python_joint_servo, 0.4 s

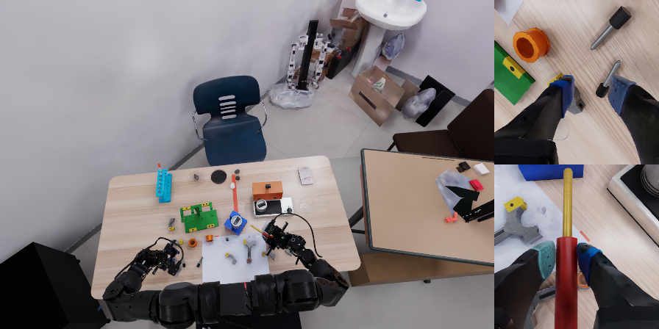R joints 2 43 -37 83 25 22 -14, 265 -124 65, 46 53 -71, 75 -66 -1, 18. L joints -21 -68 65 72 49 -13 -31, 220 281 48, 21 -32 -92, -67 63 -38, 29. Camera -42 -37 1251, 50 -3 -87, -11 -99 -2
right.servo_j([0.042, 0.752, -0.643, 1.445, 0.442, 0.392, -0.250])
right.gripper.move(0.018)
left.servo_j([-0.359, -1.181, 1.133, 1.257, 0.850, -0.232, -0.538])
left.gripper.move(0.029)

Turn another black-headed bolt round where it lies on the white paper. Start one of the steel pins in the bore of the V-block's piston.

right.servo_j([-0.105, 0.917, -0.506, 1.520, 0.586, 0.322, -0.229])
right.gripper.move(0.000)
left.servo_j([-0.243, -1.207, 1.092, 1.266, 0.651, -0.117, -0.480])
